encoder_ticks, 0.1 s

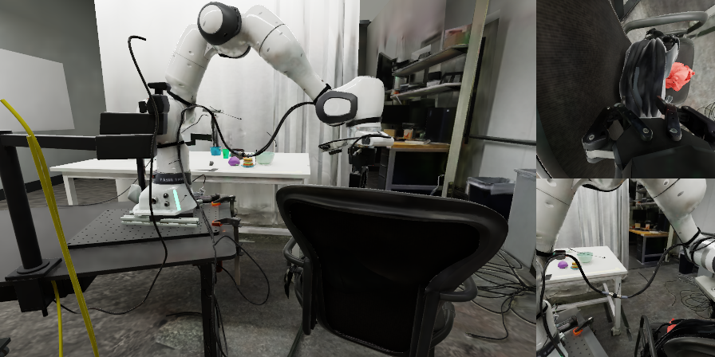R joints -21 28 -7 -109 3 136 13, 557 -293 88, -3 -1 -100, 67 74 -2, 68. Camera 159 -926 330, 19 95 -24, 98 -20 0
1806,2367,1971,813,2081,3592,2194,68

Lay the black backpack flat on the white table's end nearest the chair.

1798,2377,1979,794,2100,3632,2189,68
